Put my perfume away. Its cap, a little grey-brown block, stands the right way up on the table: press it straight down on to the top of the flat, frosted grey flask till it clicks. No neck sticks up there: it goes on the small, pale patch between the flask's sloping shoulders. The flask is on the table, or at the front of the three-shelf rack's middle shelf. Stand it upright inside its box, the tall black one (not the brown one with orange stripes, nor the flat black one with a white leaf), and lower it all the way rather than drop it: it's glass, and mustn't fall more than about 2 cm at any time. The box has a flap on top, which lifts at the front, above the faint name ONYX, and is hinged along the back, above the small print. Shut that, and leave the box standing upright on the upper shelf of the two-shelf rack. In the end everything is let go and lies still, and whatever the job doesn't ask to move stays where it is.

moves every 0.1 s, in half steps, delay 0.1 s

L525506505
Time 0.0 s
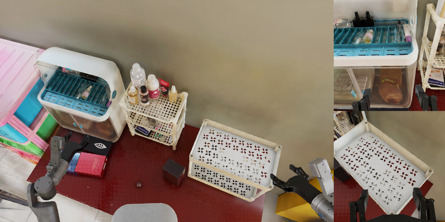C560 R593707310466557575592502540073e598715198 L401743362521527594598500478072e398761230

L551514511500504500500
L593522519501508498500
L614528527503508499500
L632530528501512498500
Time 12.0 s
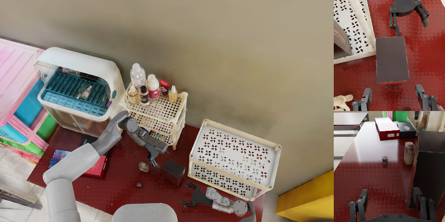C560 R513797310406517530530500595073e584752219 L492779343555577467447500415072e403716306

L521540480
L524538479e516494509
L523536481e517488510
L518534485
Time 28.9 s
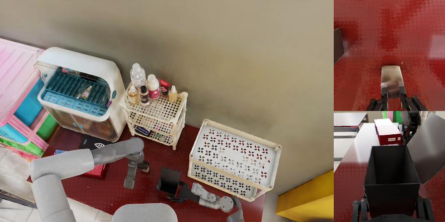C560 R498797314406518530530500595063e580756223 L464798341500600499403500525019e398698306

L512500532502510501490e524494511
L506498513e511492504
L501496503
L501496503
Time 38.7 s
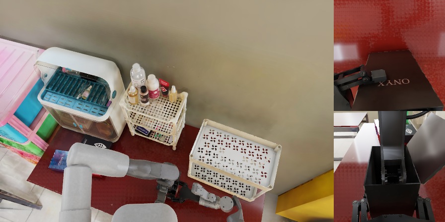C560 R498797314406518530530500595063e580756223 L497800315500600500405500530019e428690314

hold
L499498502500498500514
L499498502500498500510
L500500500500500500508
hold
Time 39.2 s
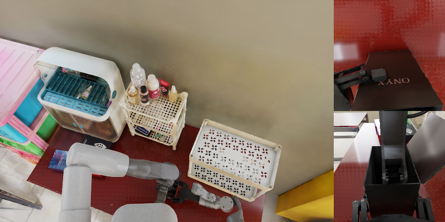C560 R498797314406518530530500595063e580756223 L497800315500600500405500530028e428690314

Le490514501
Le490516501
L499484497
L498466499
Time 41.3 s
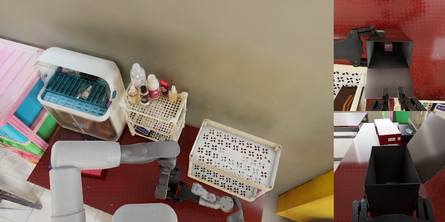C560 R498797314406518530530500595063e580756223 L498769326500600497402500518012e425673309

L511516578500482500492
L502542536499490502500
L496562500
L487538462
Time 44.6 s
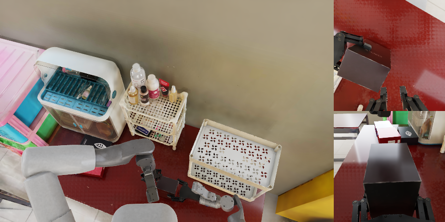C560 R499792314406518530530501595063e582754222 L479770317510598485404505473025e404670302

R515398495 L426488517478438490526
R519392495502502501490 L428490516478438490518
R521390496e519472474 L433490517480444491522
R519392495501504498490e516474477 L438492515482450492514
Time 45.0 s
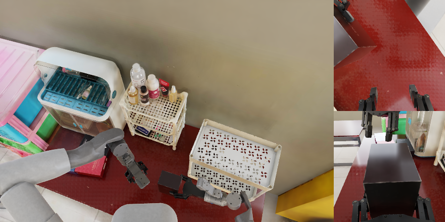C560 R502771314406517531531501595063e588748218 L465767320526594477425504434056e388673293

R521390496 L454494512487464495514
R524392495503502499490 L467496509492474498508
R528394500503504499490 L484498504497486498500
R530396501 L494502503
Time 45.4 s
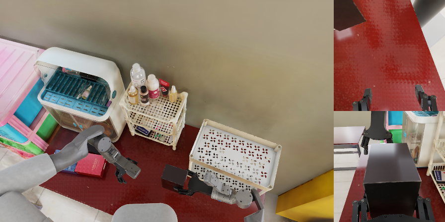C560 R507749314407517533534501594063e592743216 L457765322535591476443500418072e379675286

R532396505501504498490
R535396507502504497490
R543400513504506498490
R549406519504510498490
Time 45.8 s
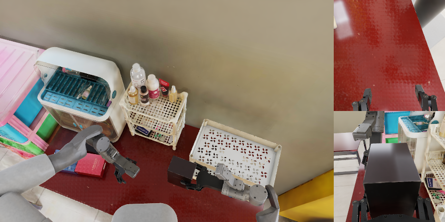C560 R513728315408517535536502593063e595741218 L457765322535590476443500418072e379676286

R561418531502514497490e529476521
R569428537503516495490e525480524
R582448550502520497490
R590460556503520499490
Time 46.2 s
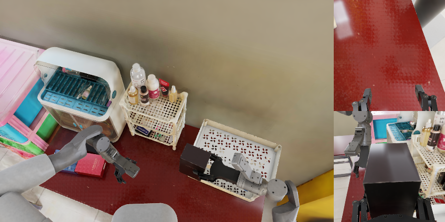C560 R525712320412518543544501590063e600737222 L456766322535590476444500417072e379676286

R594480561500520500490
R595492564500522500490
R594508566501522498490
R594514566501522498490
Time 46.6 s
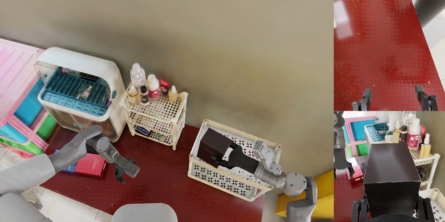C560 R543709332419518556557501582063e603735225 L456766322535590476444500417072e379676286

R579524555500518500490
R565530547500514500490
R538546526499508502490
R518556513
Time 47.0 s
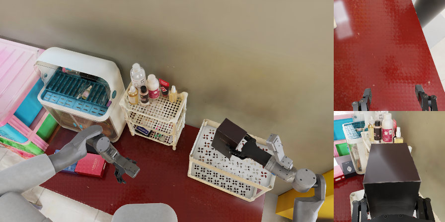C560 R558714343426518564566500576063e603734226 L456766322535590476444500417072e379676286

R505564503
R504562500
R503546499
R504532500
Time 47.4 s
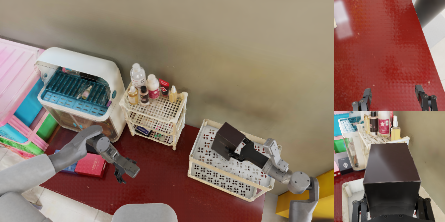C560 R559725344426518565566500575063e601736224 L456766322535590476444500417072e379676286

R503522499
R503520499
R503512499
R504506500
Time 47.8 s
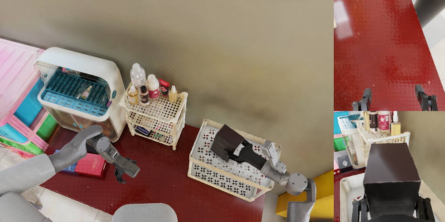C560 R559729343426518565566500575063e601737223 L456766322535590476444500417072e379676286

R504502500
hold
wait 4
R500502500501500498514
R500502500501500498511
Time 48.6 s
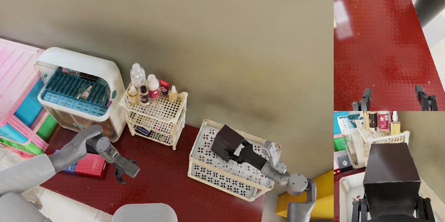C560 R559729344426518565566500575063e600737223 L456766322535590476444500417072e379676286

R500500500498500499509
hold
R500504500
R498506499
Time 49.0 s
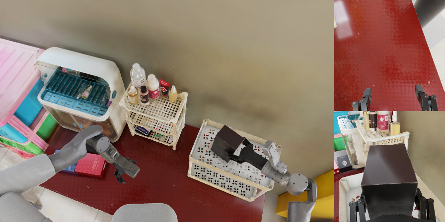C560 R559729344426518565566500575072e601737223 L456766322535590476444500417072e379676286

R510504490
R521502480
R541498466
R554492455
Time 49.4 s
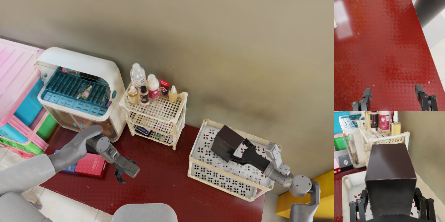C560 R562728340426518564565500576072e600736221 L456766322535590476444500417072e379676286

R563478451
R566466450
R553468461e509464468
R538478474e513458470
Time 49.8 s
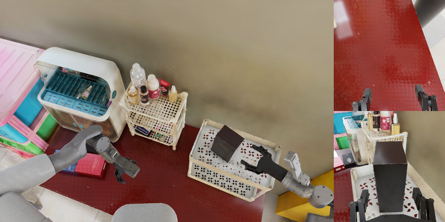C560 R573721330426517565565500576072e599734216 L456766322535590476444500417072e379676286

R520498486
R507506495
R500508500
R500506500
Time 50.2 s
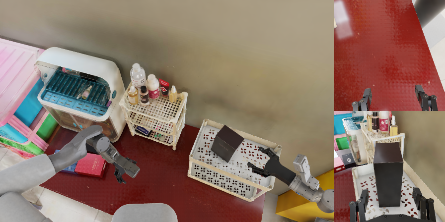C560 R577719328426518565566500575072e600730212 L456766322535590476444500417072e379676286

R500506500
R500506500
R500506500
R500506500
R500506500
R502504501
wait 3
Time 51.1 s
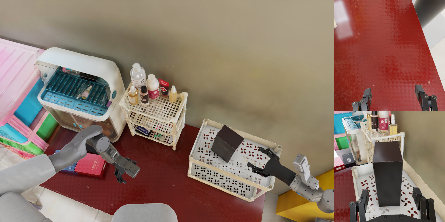C560 R577719328426518565566500575072e601730212 L456766322535590476444500417072e379676286

hold
hold
hold
hold
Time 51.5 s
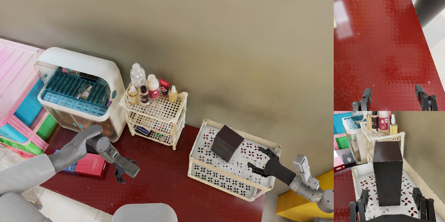C560 R577719328426518565566500575072e601730212 L456766322535590476444500417072e379676286

hold
hold
hold
hold
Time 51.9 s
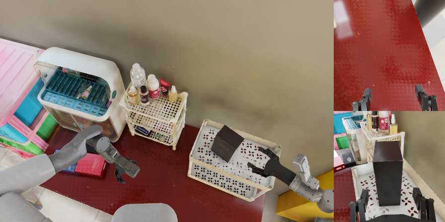C560 R577719328426518565566500575072e601730212 L456766322535590476444500417072e379676286

hold
hold
hold
hold
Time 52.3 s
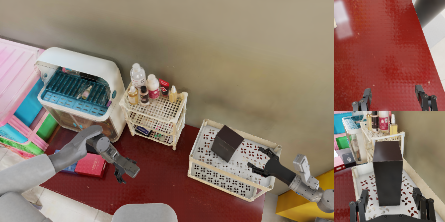C560 R577719328426518565566500575072e601730212 L456766322535590476444500417072e379676286

done
